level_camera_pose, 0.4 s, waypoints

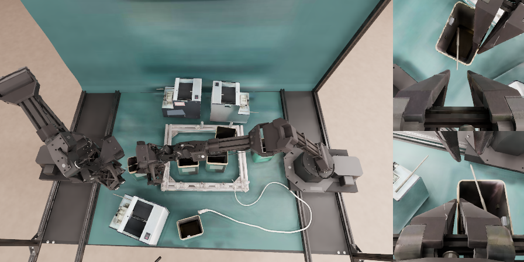R -216 858 257, -79 59 -18, -22 0 98, 2. L -267 814 256, 36 88 30, 64 0 -77, 21. Camera 979, 1 89 45, 100 -1 0
R446714314421559482478500598002 L433703314536588530564500423021

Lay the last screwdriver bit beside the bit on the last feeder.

R446715314421559482478500598000 L435709316536588530564500423021
